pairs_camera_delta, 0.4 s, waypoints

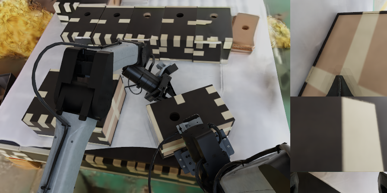R 152 133 619, 7 -14 99, 88 -45 -13, 89. L 100 14 717, 81 55 21, 41 -28 -87, 0. Camera 659, -11 -58 -81

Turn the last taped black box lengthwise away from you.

R: position x=-13 y=-30 z=-2 rotation rx=+4.2 ry=-2.3 rz=+0.9 grip=+1 | L: position x=+17 y=+24 z=-15 rotation rx=-3.8 ry=+2.1 rz=+1.7
